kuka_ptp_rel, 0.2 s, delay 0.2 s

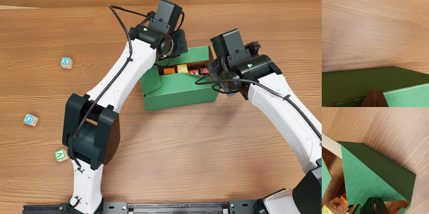R joints 22 94 78 -48 10 74, 379 -133 176, 46 -2 -89, -73 -58 -37, 0. L joints -26 124 108 -43 5 -38, 483 -7 152, 43 -32 -85, 8 -92 39, 0. Camera 37 37 882, 33 1 -94, -2 -100 -1

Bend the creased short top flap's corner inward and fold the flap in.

R: PTP_REL {A1 0.31, A2 -0.76, A3 1.98, A4 -3.33, A5 -0.13, A6 0.49}
L: PTP_REL {A1 0.07, A2 0.26, A3 0.56, A4 -0.58, A5 0.03, A6 0.06}
